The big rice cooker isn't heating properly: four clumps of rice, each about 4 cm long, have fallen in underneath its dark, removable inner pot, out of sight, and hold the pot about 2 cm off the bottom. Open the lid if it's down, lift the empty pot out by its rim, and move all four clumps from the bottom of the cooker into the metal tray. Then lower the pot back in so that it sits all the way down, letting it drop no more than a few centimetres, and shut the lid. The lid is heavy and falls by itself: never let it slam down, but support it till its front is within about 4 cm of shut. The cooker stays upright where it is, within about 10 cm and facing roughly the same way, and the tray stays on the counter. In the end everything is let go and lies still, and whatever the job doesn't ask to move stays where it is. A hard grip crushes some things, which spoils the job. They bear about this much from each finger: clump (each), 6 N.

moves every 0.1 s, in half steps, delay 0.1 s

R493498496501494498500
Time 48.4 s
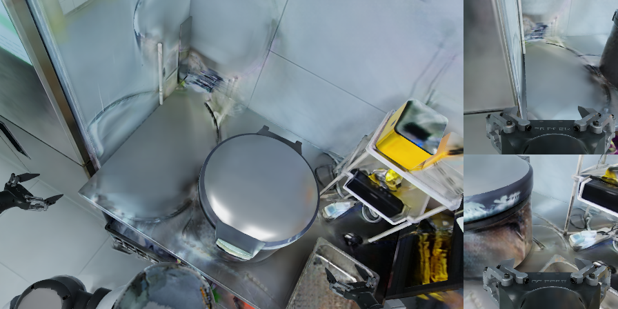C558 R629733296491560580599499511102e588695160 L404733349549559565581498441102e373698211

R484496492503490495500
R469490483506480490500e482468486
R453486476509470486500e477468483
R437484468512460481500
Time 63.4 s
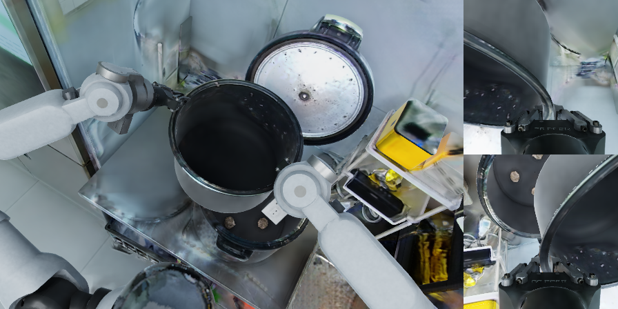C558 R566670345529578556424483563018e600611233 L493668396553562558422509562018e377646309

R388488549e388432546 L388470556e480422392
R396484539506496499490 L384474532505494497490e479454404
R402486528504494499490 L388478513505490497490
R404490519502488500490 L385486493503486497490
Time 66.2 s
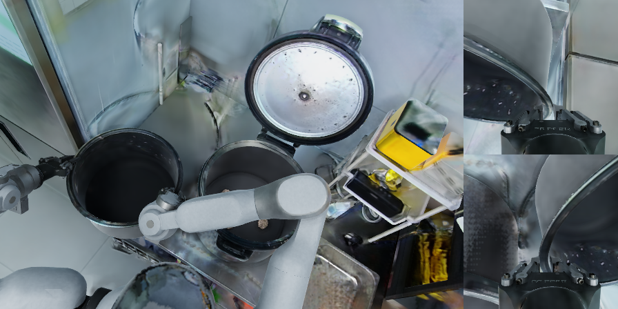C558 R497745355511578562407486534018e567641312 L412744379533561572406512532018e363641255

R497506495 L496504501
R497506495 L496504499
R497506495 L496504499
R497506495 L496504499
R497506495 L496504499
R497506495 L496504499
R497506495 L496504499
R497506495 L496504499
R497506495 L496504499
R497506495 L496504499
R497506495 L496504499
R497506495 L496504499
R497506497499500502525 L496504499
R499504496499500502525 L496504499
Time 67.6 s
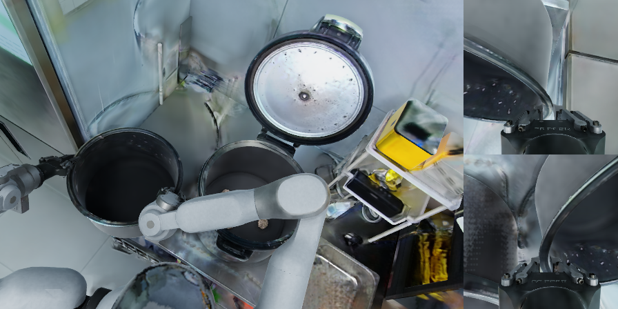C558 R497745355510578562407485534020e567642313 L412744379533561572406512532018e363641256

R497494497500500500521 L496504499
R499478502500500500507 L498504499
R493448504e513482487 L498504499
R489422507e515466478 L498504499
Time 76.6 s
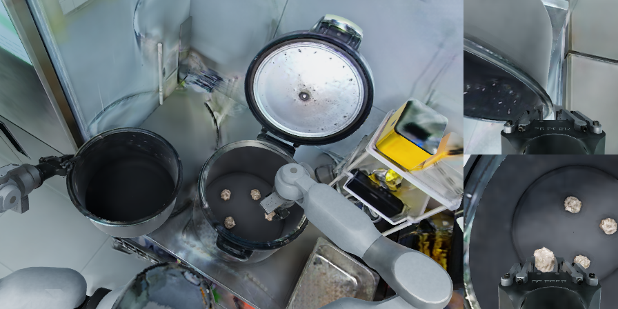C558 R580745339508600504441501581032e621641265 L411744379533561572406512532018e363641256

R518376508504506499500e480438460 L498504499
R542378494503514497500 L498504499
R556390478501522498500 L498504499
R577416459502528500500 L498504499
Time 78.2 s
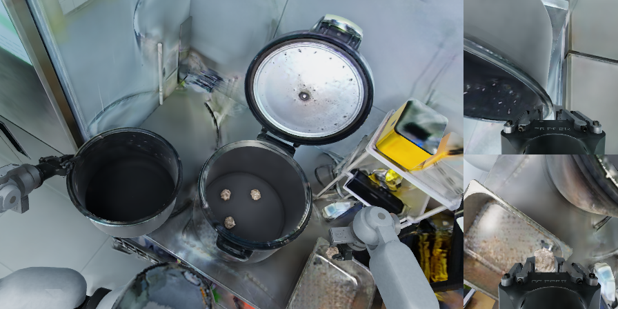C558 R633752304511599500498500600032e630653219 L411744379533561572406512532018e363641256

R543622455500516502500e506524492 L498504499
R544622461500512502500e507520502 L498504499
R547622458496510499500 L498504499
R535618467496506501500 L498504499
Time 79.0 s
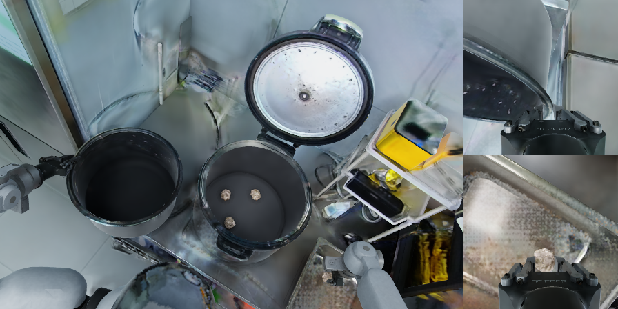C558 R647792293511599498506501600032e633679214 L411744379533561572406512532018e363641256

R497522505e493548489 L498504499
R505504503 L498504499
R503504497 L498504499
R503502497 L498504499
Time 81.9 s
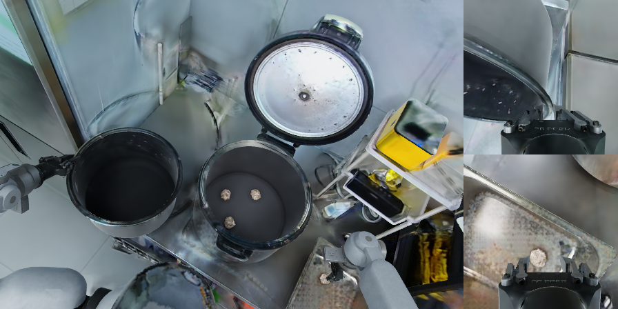C558 R636770299509600498506502600054e632662218 L411744379533561572406512532018e363641256

R448370549502490501500e477394534 L498504499
R455370544500488498500 L498504499
R453372544498488500500 L498504499
R451372545500488502500e461406534 L498504499
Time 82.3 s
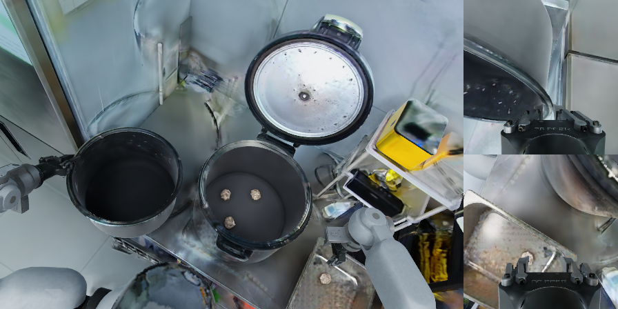C558 R625745308506600498499502600055e627645224 L411744379533561572406512532018e363641256

R456372548500488502500e451400534 L498504499
R458370547500488500500 L498504499
R444384548500488500500 L498504499
R429400548500488502500e442422543 L498504499
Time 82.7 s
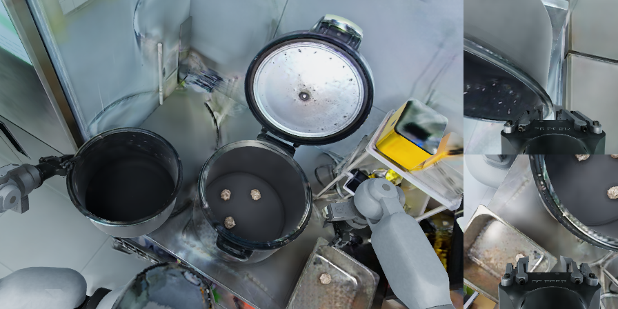C558 R614720317504600498491502600055e618629232 L411744379533561572406512532018e363641256

R409438549499484504500e438424552 L498504499
R399464549499482502500 L498504499
R386506546498472507500 L498504499
R380530547498464509500 L498504499
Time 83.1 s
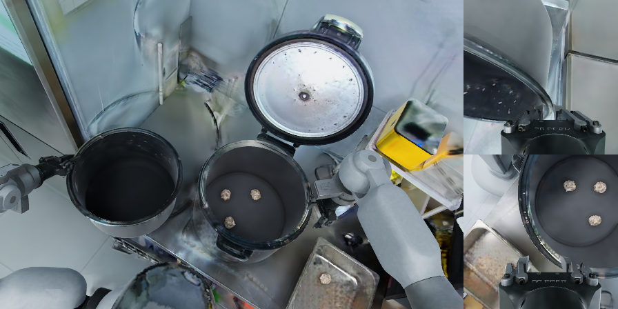C558 R594712327500600499477501597055e609618243 L411744379533561572406512532018e363641256

R380558541495460512500e462482591 L498504499
R380568539493458514500e460490600 L498504499
R395584533492464510500 L498504499
R404594536496472509500 L498504499
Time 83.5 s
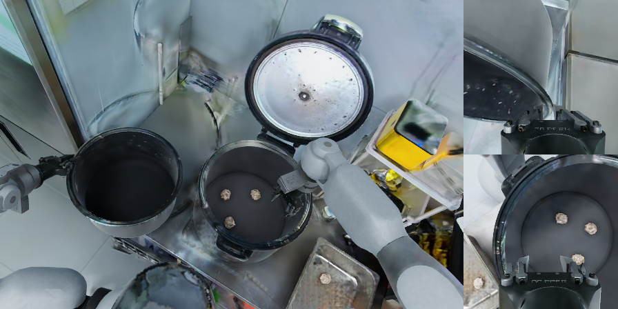C558 R571725336492600495452501588055e603617261 L411744379533561572406512532018e363641256

R416608528498480507500 L498504499
R426618524497486505500 L498504499
R440624514496492501500 L498504499
R450626508496496501500 L498504499
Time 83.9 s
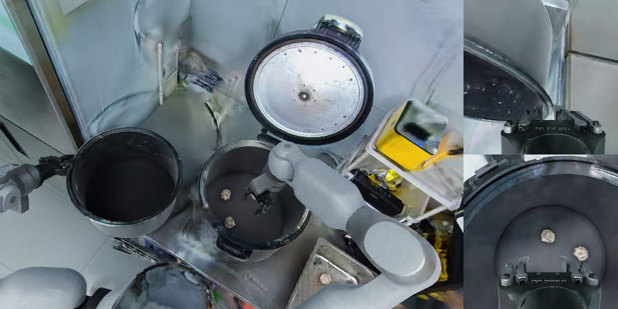C558 R556747342490599493443500582055e599624279 L411744379533561572406512532018e363641256

R467612500e500562568 L498504499
R478598495e509562553 L498504499
R483566496 L498504499
R490544494 L498504499
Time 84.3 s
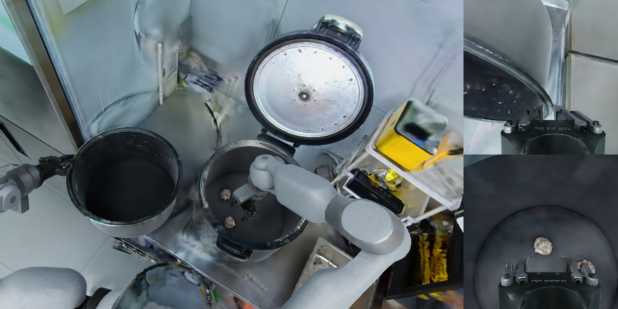C558 R551767342489599492442500581055e598633290 L411744379533561572406512532018e363641256

R496520499 L498504499
R498508499 L498504499
L498504499
L498504499
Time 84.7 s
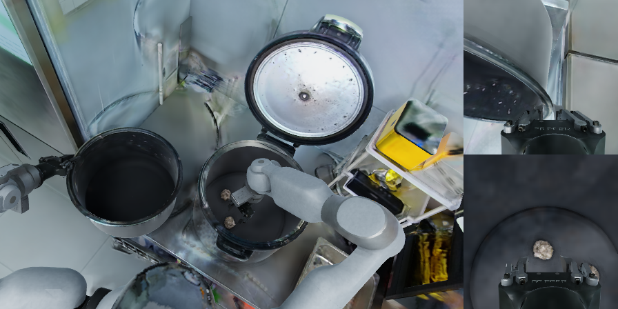C558 R551769342489599492442500581055e598636293 L411744379533561572406512532018e363641256

L498504499
L498504499
L498504499
L498504499
L498504499
L498504499
L498504499
L498504499
L498504499
R500510498 L498504499
R497522495 L498504499
R496542491 L498504499
R497556486 L498504499
R497554486 L498504499
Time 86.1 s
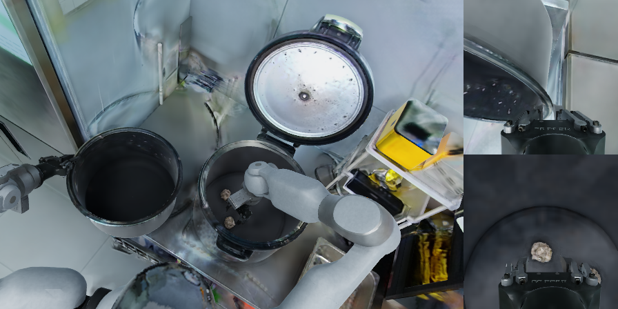C558 R550776341489599493442500582055e597638295 L411744379533561572406512532018e363641256

R497546488 L498504499
R501528494 L498504499
R503518495 L498504499
R502506500500498500495e508512500 L498504499
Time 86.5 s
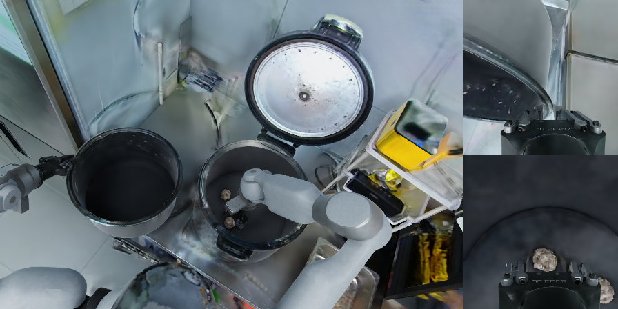C558 R549782340489599492442500581055e597642298 L411744379533561572406512532018e363641256

R502504500500498500495e508508498 L498504499
R502500501500500500495 L498504499
R502500501500500500495 L498504499
R502500500500500500495 L498504499
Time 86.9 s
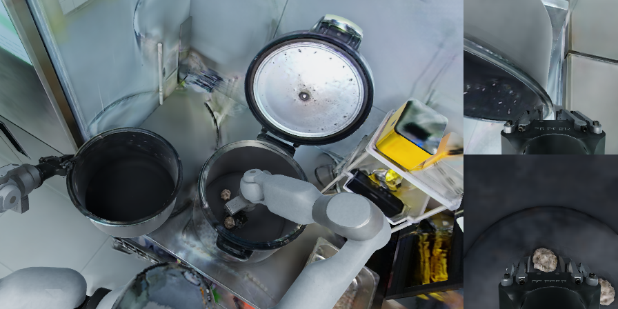C558 R549783340489599492441500581049e597643298 L411744379533561572406512532018e363641256

R502500500500500500495 L498504499
R502500500500500500495 L498504499
R502500500500500500495 L498504499
R502500500500500500495 L498504499
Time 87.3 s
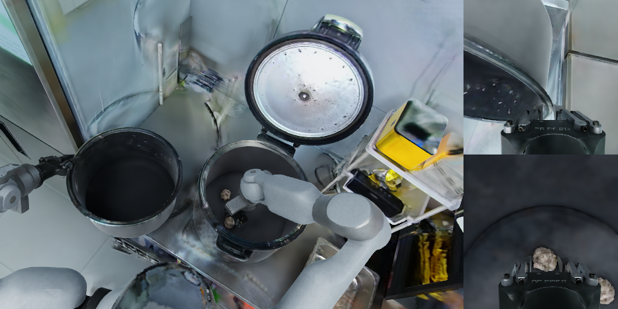C558 R549783340489599492441500581042e598643298 L411744379533561572406512532018e363641256

R500500500500500500495 L498504499
R500500498500500500495 L498504499
R500500498500500500495 L498504499
R500500500500500500495 L498504499
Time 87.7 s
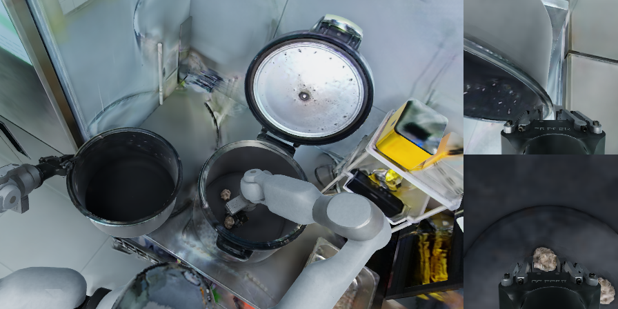C558 R549783340489599492441500581037e598643298 L411744379533561572406512532018e363641256

R500500500500500500495 L498504499
R500500500500500500495 L498504499
R500500500500500500495 L498504499
R503472503500500500509 L498504499
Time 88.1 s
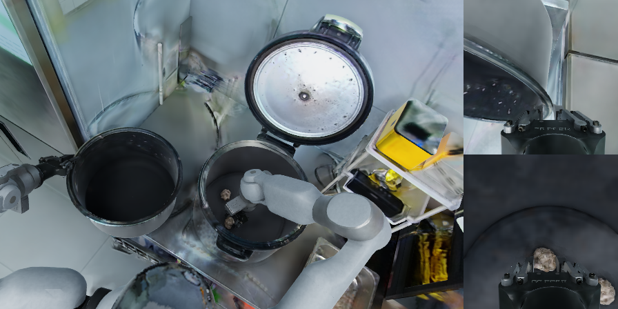C558 R549783340489599492441500581036e598642297 L411744379533561572406512532018e363641256

R507444504 L498504499
R509402512 L498504499
R510376514 L498504499
R508388517 L498504499
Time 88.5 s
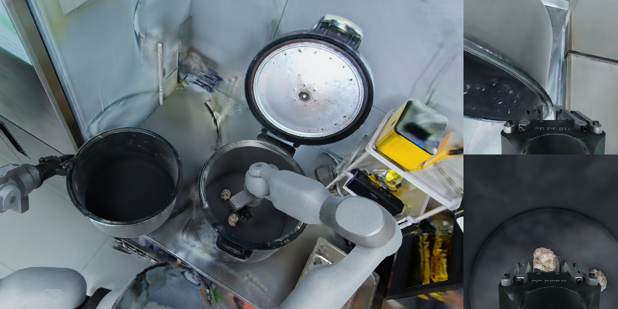C558 R551766340489599491441501581036e599636292 L411744379533561572406512532018e363641256

R505414513e517474459 L498504499
R503456505e514494480 L498504499
R498482507 L498504499
L498504499
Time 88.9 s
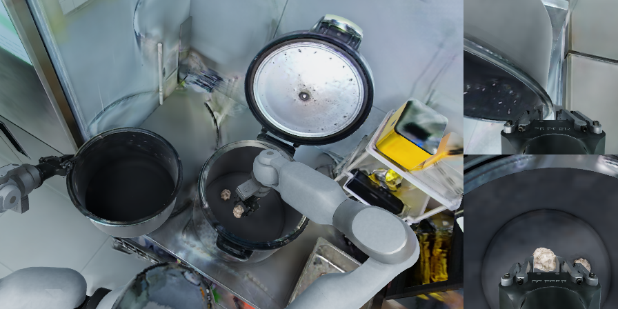C558 R552756342489599492441500581036e601631285 L411744379533561572406512532018e363641256

L498504499
L498504499
L498504499
L498504499
L498504499
L498504499
L498504499
L498504499
L498504499
L498504499
R502488500 L498504499
R503474497 L498504499
R511438495500502500500 L498504499
R516410490500504500500 L498504499
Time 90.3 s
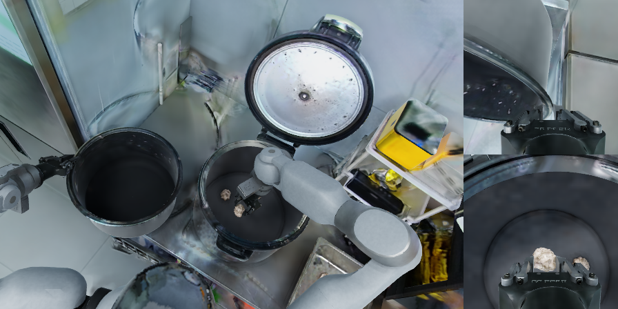C558 R553750341489599491442501581036e602628281 L411744379533561572406512532018e363641256

R528386487502506500500 L498504499
R539378480500508498500 L498504499
R561388471500512498500 L498504499
R576402465500516498500 L498504499
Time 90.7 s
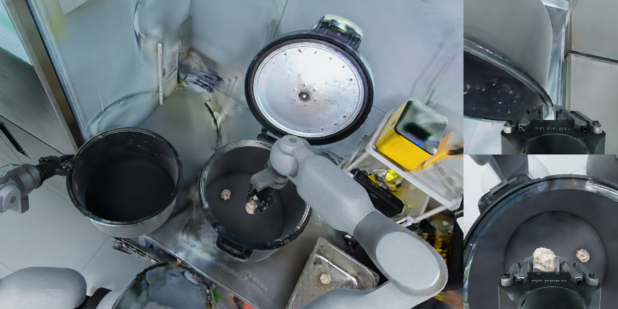C558 R561727336490599490446503584036e606622267 L411744379533561572406512532018e363641256

R597420452500520498500 L498504499
R607432448500520498500 L498504499
R616452441498522499500e520494403 L498504499
R616468443498522499500e510492413 L498504499
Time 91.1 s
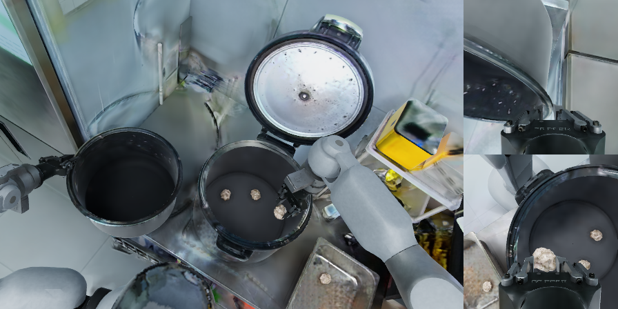C558 R581713326490599490458505591036e612622249 L411744379533561572406512532018e363641256

R622494442497522497500 L498504499
R624516443497522497500 L498504499
R612548442496518499500e522524445 L498504499
R600568445498516500500e514518455 L498504499
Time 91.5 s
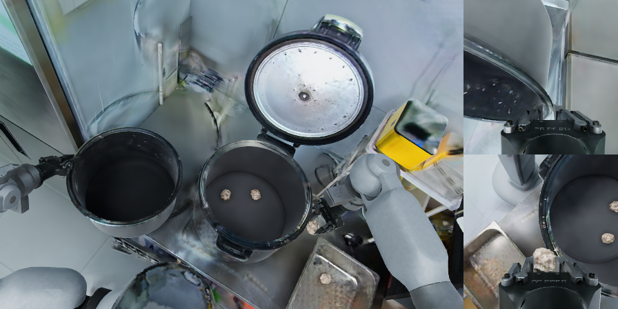C558 R605715315491599489472508596036e616625235 L411744379533561572406512532018e363641256

R585592443498512499500 L498504499
R568608442496508501500 L498504499
R554618442497506503500e521530483 L498504499
R552624442499506502500e516524488 L498504499
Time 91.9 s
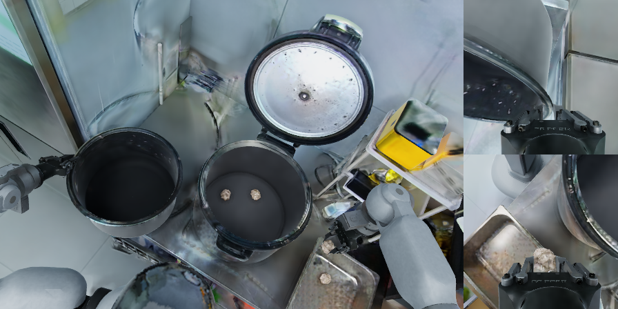C558 R621735305491599490478508597036e621631229 L411744379533561572406512532018e363641256

R553624438496506501500 L498504499
R550626441496506501500 L498504499
R550626441496504501500 L498504499
R550624441497504503500 L498504499
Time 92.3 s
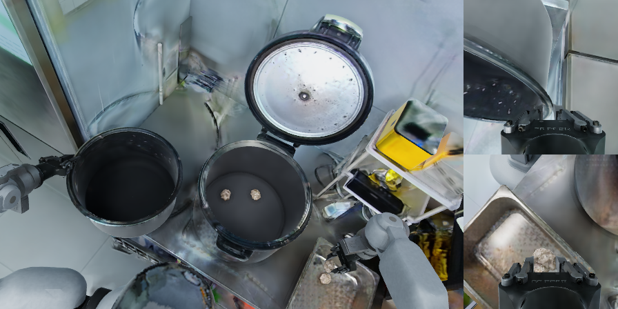C558 R633759294492599489481509598036e625640226 L411744379533561572406512532018e363641256

R551620436497506503500 L498504499
R552616432 L498504499
R546604435 L498504499
R539596439 L498504499
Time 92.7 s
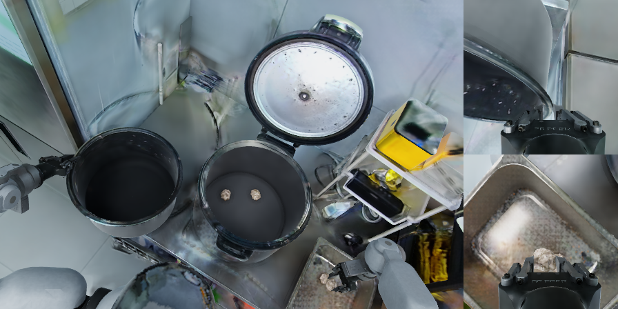C558 R643781282491599488483510598036e630651224 L411744379533561572406512532018e363641256

R526576455 L498504499
R512560466 L498504499
R504536483 L498504499
R498522492 L498504499
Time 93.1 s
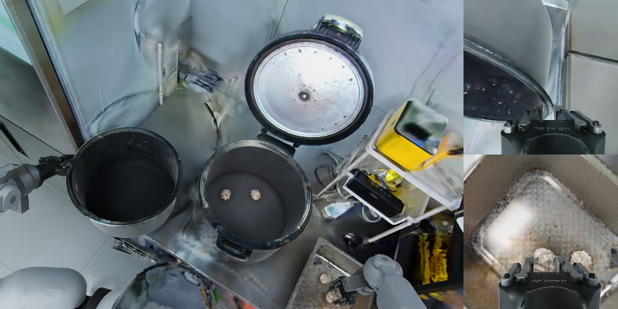C558 R647793276491599488484511598036e632658222 L411744379533561572406512532018e363641256

R498510499 L498504499
R498506499 L498504499
R500504498 L498504499
L498504499
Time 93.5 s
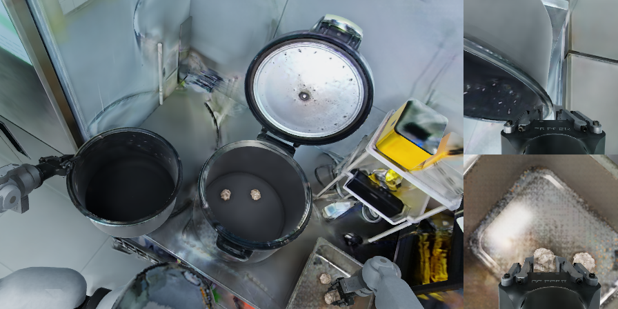C558 R647794276491599488483510598036e632660222 L411744379533561572406512532018e363641256

R499502496 L498504499
R499502496 L498504499
L498504499
L498504499
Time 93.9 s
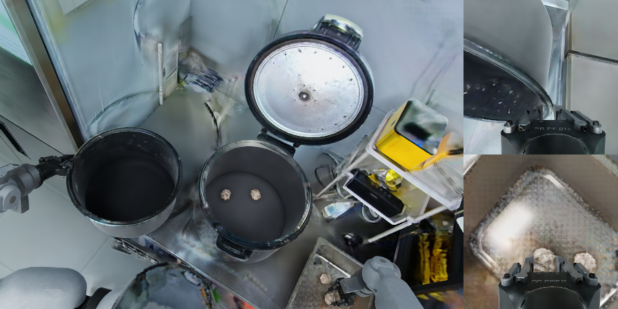C558 R647794276491599488483511598036e632660222 L411744379533561572406512532018e363641256

L498504499
L498504499
L498504499
L498504499
L498504499
R502500500500500500514 L498504499
R502500500500500500514 L498504499
R500500500500500500511 L498504499
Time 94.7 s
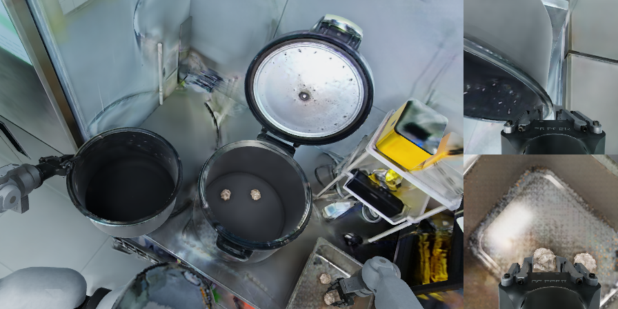C558 R647795276491599488483511598047e632660222 L411744379533561572406512532018e363641256

L498504499
L498504499
L498504499
L498504499
R500490502 L498504499
R501480504 L498504499
